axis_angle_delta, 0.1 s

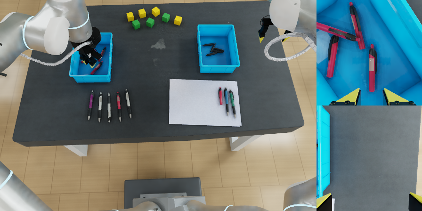R 673 -429 185, 0 0 -100, 0 -100 0, 85. L 644 321 76, 0 0 -100, -57 -82 0, 22. Camera 72 58 967, 38 -3 -92, -3 -100 1

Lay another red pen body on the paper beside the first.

right position: 0.0 0.0 0.0; rotation: 0.65 -0.14 0.75 0.1
left position: -0.1 -0.1 -1.1; gripper: 2.2
